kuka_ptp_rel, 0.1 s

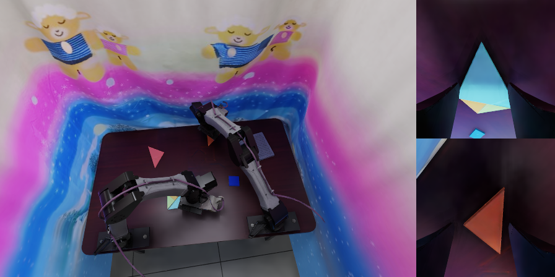R joints 28 146 130 -67 23 73, 468 -97 23, 29 -29 -91, -71 -70 0, 66. L joints -68 107 65 -48 0 42, 130 46 18, 0 0 -100, -94 34 0, 58. Camera -162 -41 1000, 53 -3 -85, -10 -100 -2

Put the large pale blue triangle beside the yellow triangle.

R: PTP_REL {A1 0.00, A2 -0.06, A3 -0.19, A4 0.07, A5 -0.01, A6 0.00}
R: GRIP(65.9)
L: PTP_REL {A1 0.02, A2 0.02, A3 -0.04, A4 0.06, A5 0.00, A6 0.03}
L: GRIP(53.6)
